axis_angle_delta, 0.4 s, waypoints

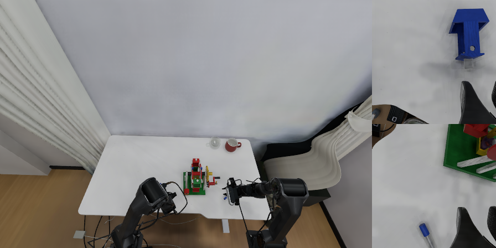R 255 -190 128, 24 55 -80, 91 16 38, 24. L 236 183 69, 44 22 -87, 45 -89 0, 23. Camera -63 62 1103, 66 -1 -75, 1 -100 2

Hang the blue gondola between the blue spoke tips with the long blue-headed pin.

right position: -4.2 -3.9 -3.1; rotation: -0.95 0.03 0.31 28.4
left position: 0.0 0.0 0.0; gripper: 2.4
